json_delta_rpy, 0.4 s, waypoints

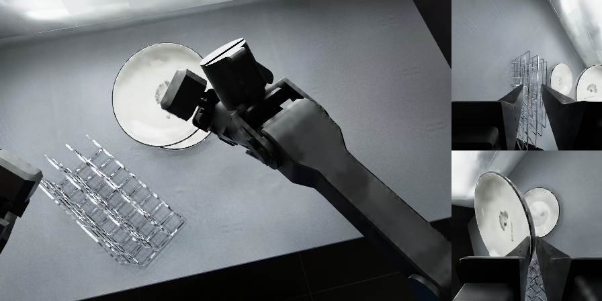R 433 -35 189, 56 31 -77, -39 -72 -57, 5. L 350 255 206, 56 -16 -82, 54 -68 50, 24. Camera 155 -1 753, 35 -8 -93, -22 -98 0

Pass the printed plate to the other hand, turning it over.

{"right": {"position": {"x": -7.0, "y": -2.1, "z": 39.5}, "rotation": {"roll": -7.3, "pitch": -7.6, "yaw": 12.1}, "grip": 0.00}, "left": {"position": {"x": -1.6, "y": -5.9, "z": 5.4}, "rotation": {"roll": -2.4, "pitch": -1.1, "yaw": 2.7}}}
